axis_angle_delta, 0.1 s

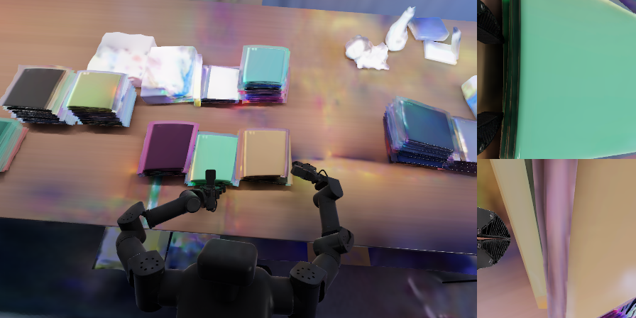R 662 -325 32, 65 34 -67, 76 -29 59, 0. L 500 128 18, 56 5 -82, 8 -100 0, 84. Camera 17 -22 1331, 45 2 -89, 7 -100 1

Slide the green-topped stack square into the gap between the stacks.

right position: 2.3 -0.4 0.0; rotation: -0.80 -0.51 -0.31 1.6
left position: 3.4 0.4 0.5; rotation: 0.13 -0.89 0.43 0.7; gripper: 8.4
